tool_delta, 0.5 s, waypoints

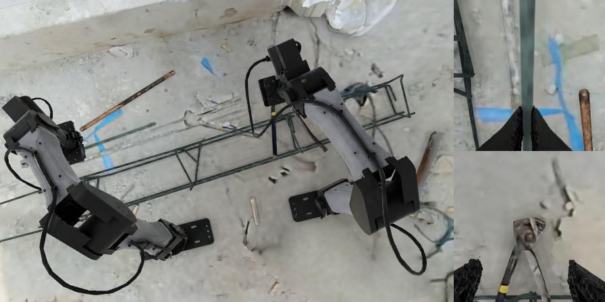R 136 919 245, -7 96 28, 96 -1 29, 74. L -387 944 84, -3 100 -7, -32 5 95, 9. Camera 1004, 0 100 9, 100 0 0

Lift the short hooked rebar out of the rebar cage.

R510503528501505500501 L496519531495501501491
